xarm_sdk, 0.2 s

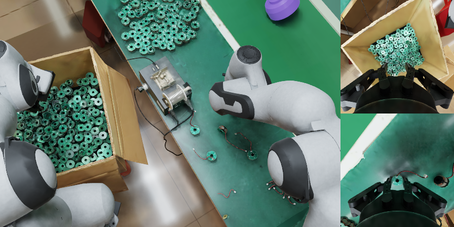R 535 -69 24, 0 0 -100, -100 0 0, 32. L 318 555 155, 0 0 -100, -100 -4 0, 55. Camera 31 42 1192, 31 8 -95, 24 -97 0
right.set_servo_cartesian([535.4, -68.6, 24.3, -179.7, -0.3, -90.1])
right.set_gripper_position(325)
left.set_servo_cartesian([318.0, 554.9, 155.2, -180.0, -0.2, -87.6])
left.set_gripper_position(547)

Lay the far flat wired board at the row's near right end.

right.set_servo_cartesian([528.1, -68.3, 31.1, -179.9, -0.3, -90.1])
right.set_gripper_position(0)
left.set_servo_cartesian([318.0, 555.0, 155.2, -180.0, -0.2, -87.6])
left.set_gripper_position(552)
